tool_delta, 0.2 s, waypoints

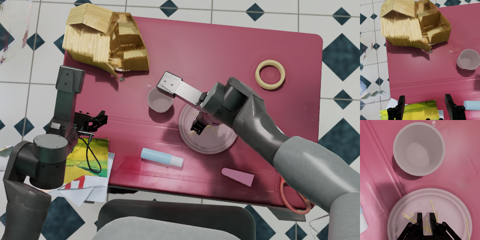R 48 1258 311, -18 98 11, 54 1 84, 12. L -213 1109 293, 12 82 56, 98 0 -21, 70. Camera 1279, 0 97 24, 100 0 0

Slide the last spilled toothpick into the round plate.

R500514480501497484502 L499499500500500500501
